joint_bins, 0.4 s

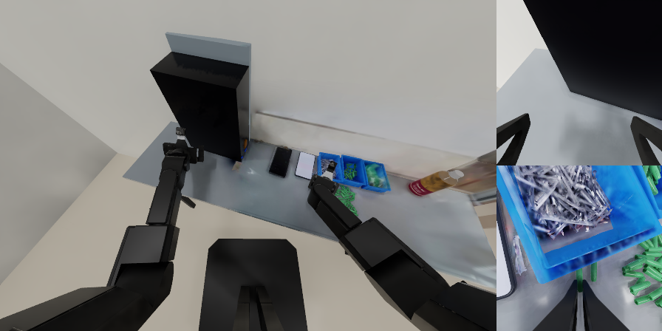R joints -7 18 31 -75 -24 -59 46, 486 -317 14, 34 -44 -83, -55 -81 21, 5. L joints 6 -9 1 86 -1 1 -34, 608 288 146, 84 13 -53, 4 -98 -18, 99. Torso joints 0. Base. Camera 219 27 655, 51 0 -86, 0 -100 0

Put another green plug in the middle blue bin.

128 137 131 102 134 117 161 0 128 128 128 128 128 128 128 252 128 128 128 128
